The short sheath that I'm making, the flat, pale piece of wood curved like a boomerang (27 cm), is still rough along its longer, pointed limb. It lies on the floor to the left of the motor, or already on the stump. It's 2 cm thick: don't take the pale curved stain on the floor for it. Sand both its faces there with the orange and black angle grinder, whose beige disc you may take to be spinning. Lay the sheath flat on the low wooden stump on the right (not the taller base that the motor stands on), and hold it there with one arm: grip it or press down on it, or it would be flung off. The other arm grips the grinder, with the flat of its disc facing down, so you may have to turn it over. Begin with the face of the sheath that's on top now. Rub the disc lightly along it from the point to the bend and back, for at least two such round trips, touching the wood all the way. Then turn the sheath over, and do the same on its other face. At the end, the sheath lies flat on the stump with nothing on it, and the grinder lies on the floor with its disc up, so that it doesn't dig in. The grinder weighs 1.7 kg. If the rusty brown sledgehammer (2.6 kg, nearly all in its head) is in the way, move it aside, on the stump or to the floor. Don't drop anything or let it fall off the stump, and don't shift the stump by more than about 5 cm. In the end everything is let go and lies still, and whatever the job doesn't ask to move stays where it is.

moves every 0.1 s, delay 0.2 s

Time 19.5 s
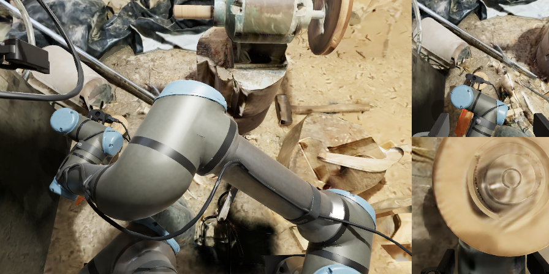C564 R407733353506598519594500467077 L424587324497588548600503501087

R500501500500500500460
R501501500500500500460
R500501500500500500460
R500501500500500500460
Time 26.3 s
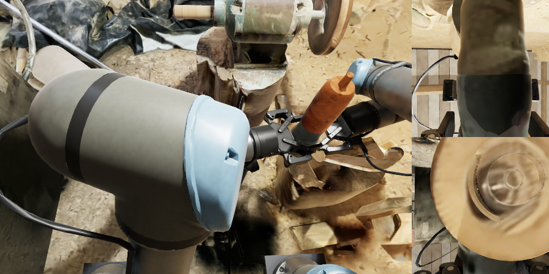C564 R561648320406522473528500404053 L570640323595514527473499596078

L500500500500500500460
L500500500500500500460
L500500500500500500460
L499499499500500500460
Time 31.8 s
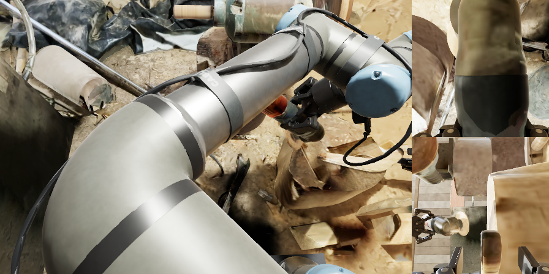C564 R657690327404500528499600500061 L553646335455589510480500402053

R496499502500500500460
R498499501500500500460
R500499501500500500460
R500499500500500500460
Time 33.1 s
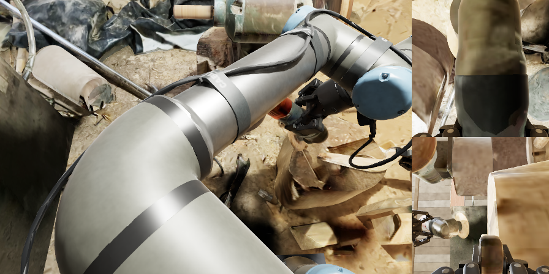C564 R654690328404499527499600500023 L557647334455589510480500402053

L545519484499500495490
L529525491498500492490
L517531496497500489490
L494534501495500484490
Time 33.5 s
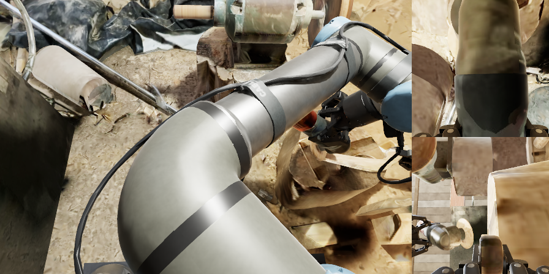C564 R654690328404499527499600500023 L572652329459591509480500402053

L481530505495500479490
L471530506494500476490
L472531507494500475490
L475528506495500477490
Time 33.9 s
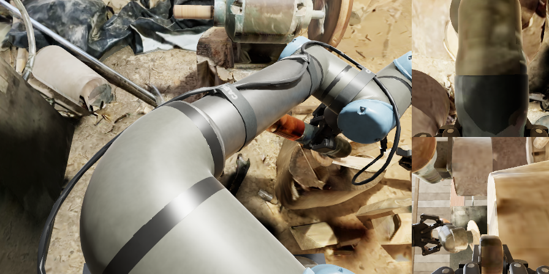C564 R654690328404499527499600500023 L572665328481598504479500402053

L477525506496500480490
L484516504497500486490
L489511504498500491490
L496504502499500496490
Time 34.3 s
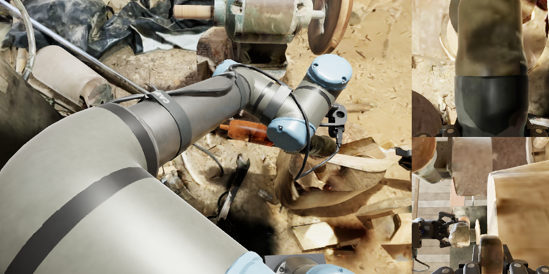C564 R654690328404499527499600500023 L562675330509600498479500402053

L499502502
hold
hold
L509500499
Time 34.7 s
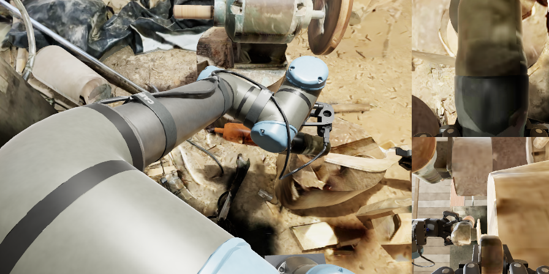C564 R654690328404499527499600500023 L560677330514599497479500402053

L518500498
L534500495
L542501494500500501490
L550501493
L550502493
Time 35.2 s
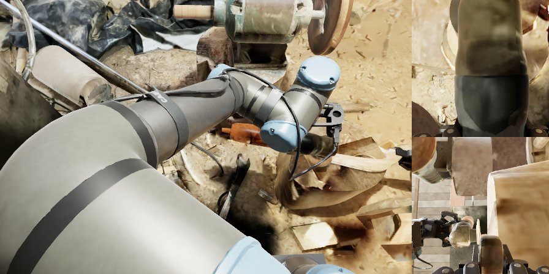C564 R654690328404499527499600500023 L568676330514599497480500402053

L552502492
L553502492
L553501492
L552501492
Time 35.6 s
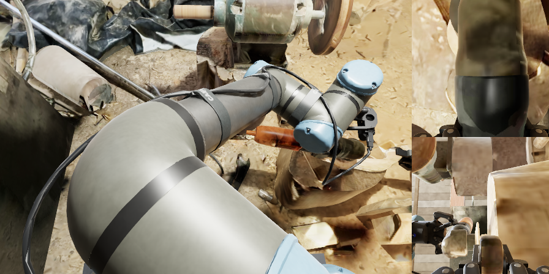C564 R654690328404499527499600500023 L587676327513599497480500402053

L549501493
L548502493
L540502494
L534502494
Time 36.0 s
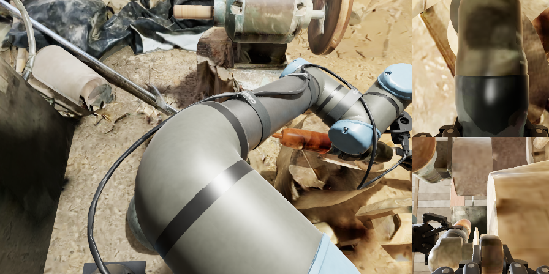C564 R654690328404499527499600500023 L606676325513599497480500402053

L508502498
L487502502500500501490
L464501505
L457499508
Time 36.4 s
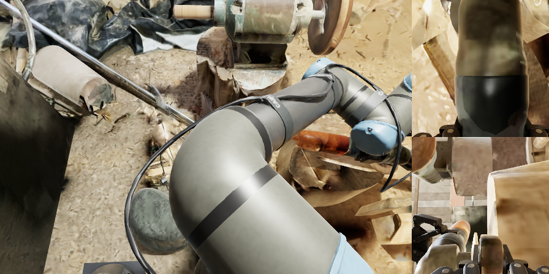C564 R654690328404499527499600500023 L614677324513599497479500402053

L451498508
L451498508
L450498508
L448499508
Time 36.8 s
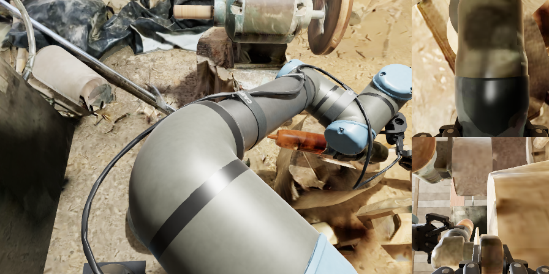C564 R654690328404499527499600500023 L598677326512599497480500402053

L448499508
L449499508
L452499508
L453499508500500500490
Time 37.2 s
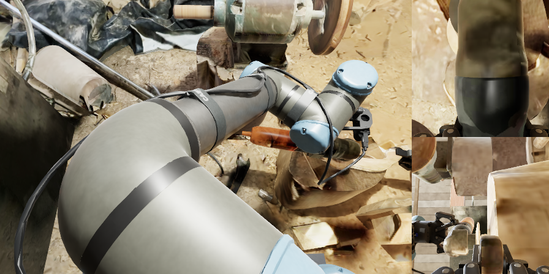C564 R654690328404499527499600500023 L579677328512599497480500402053

L461499506
L467499505
L493499502
L514500499501500500490
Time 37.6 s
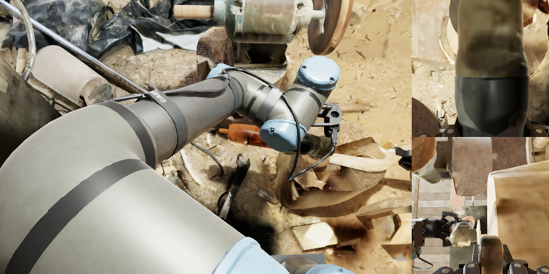C564 R654690328404499527499600500023 L564676330512599497480499402053

L537500495
L543501493
L549501493
L550501493
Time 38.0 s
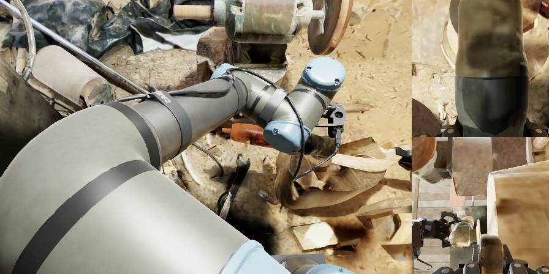C564 R654690328404499527499600500023 L568676330512599498480500402053

L552502492499500501490
L553502492
L553502492
L552502492
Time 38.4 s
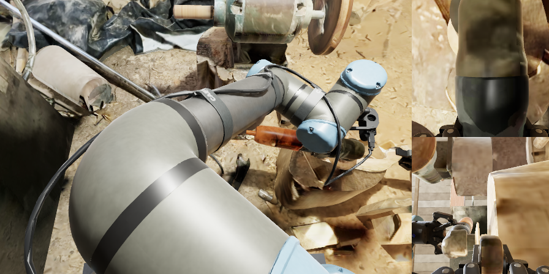C564 R654690328404499527499600500023 L587676327511599498480500402053

L550501493
L548502493
L540502494
L534502494
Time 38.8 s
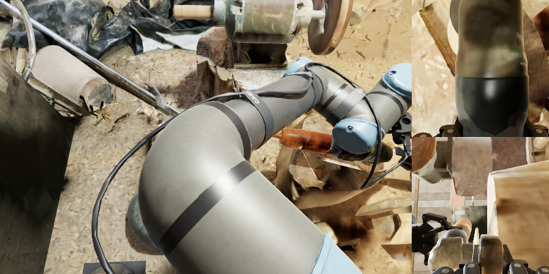C564 R654690328404499527499600500023 L605676325511599497480500402053

L508501498500500501490
L487501502
L463501505
L457499508
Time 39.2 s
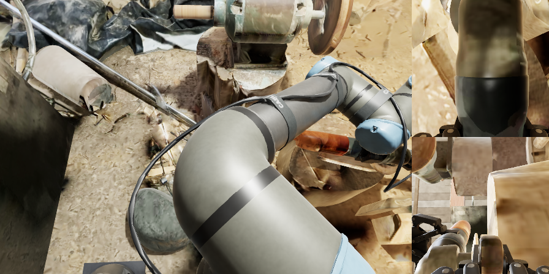C564 R654690328404499527499600500023 L614676324510599497479499402053

L451499508
L451499508
L449499508
L448498508
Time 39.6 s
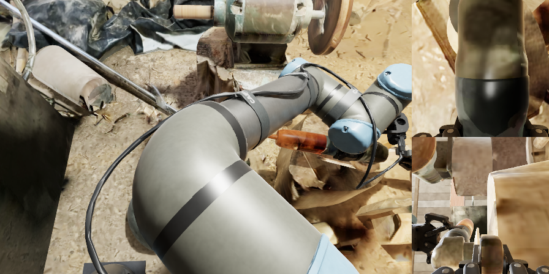C564 R654690328404499527499600500023 L598677326510600497480499402053

L449498508
L450499508501500500490
L452499508
L452499508
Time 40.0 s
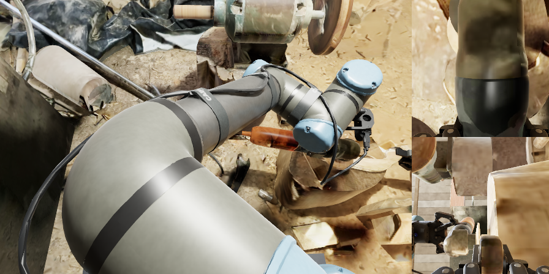C564 R654690328404499527499600500023 L581676328510600497480499402053

L461499506
L471500505
L486500503
L494500502
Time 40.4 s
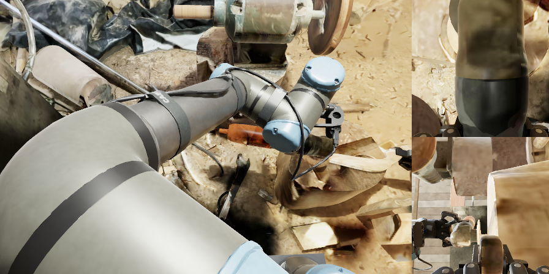C564 R654690328404499527499600500023 L563676330509600498480500402053

hold
hold
L509499499
L518499498
L534500495
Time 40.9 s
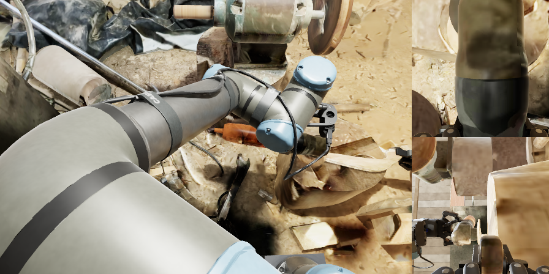C564 R654690328404499527499600500023 L560676331509600498480500402053

L542502493500500501490
L550502492
L550501493
L552501492
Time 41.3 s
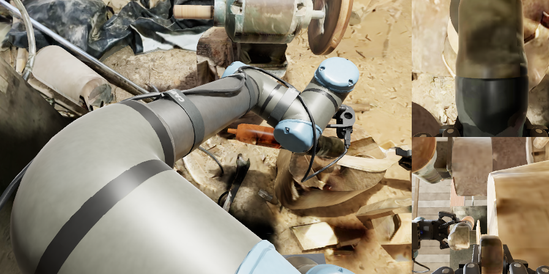C564 R654690328404499527499600500023 L572676329509600498480500402053

L553502492
L553502491
L551502492
L549502492
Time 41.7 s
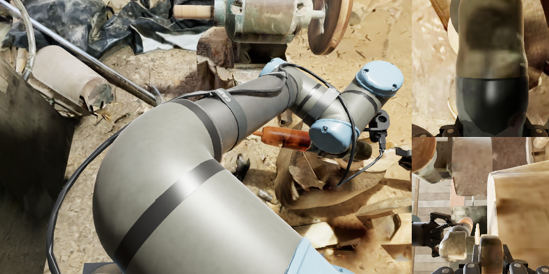C564 R654690328404499527499600500023 L592676327509600499480500402053

L548502493
L540502493500500501490
L533502494
L507502498
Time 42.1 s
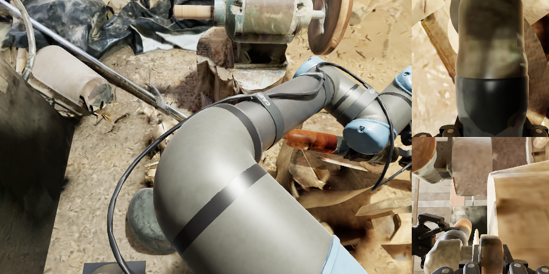C564 R654690328404499527499600500023 L609676325509600498480500402053

L487502502
L464501505
L458499507
L451499507
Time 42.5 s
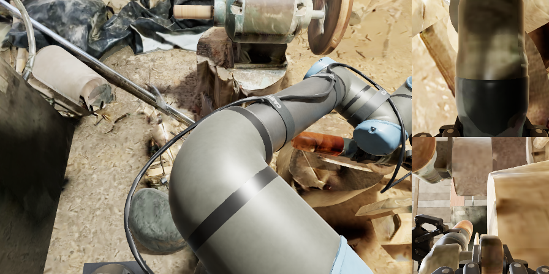C564 R654690328404499527499600500023 L611676324508600498479500402053

L451499508500500501490
L449499508
L448499508
L447499508
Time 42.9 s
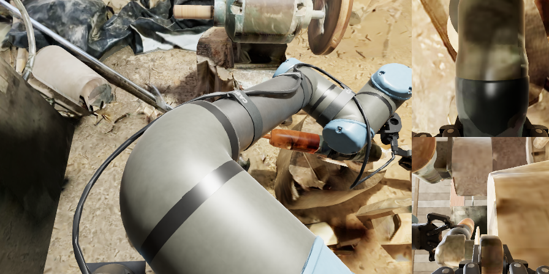C564 R654690328404499527499600500023 L596676326508600498480500402053

L449499508
L451499508
L452499507
L462499506
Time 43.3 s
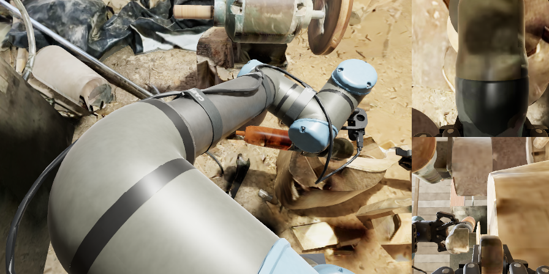C564 R654690328404499527499600500023 L574676329507600498480500402053

L471499504
L489494502501500503490
L499488500501500506490
L512477498503500512490
